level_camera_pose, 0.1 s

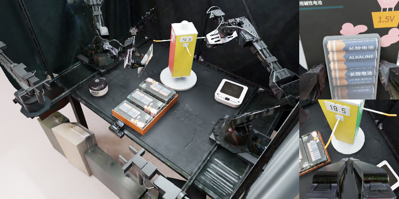R 284 607 921, -28 80 53, 89 1 45, 0. L -36 761 1008, 91 41 5, -2 18 -98, 50. Camera 963, 0 73 69, 100 0 0
R571652480472580553589501545000 L491690502591541505498518402050

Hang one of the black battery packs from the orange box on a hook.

L492689508597523509506513401036
